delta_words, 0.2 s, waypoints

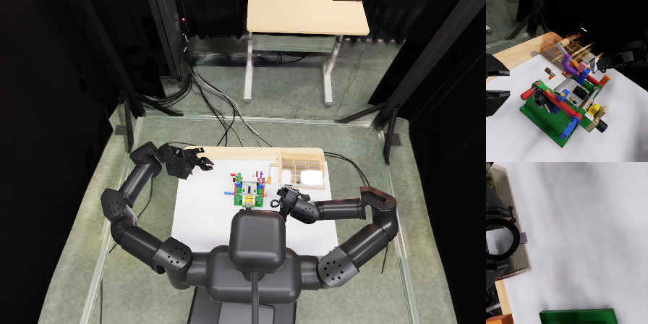R 229 1227 470, 14 83 53, -92 -9 38, 44. L -141 1127 565, 81 59 2, -47 67 -57, 15. Camera 1337, 1 89 46, 100 -1 0

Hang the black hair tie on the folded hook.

R right 1 down 9 near 6 tipaway 1 ccw 2 tipright 1 close 2 L right 0 close 1
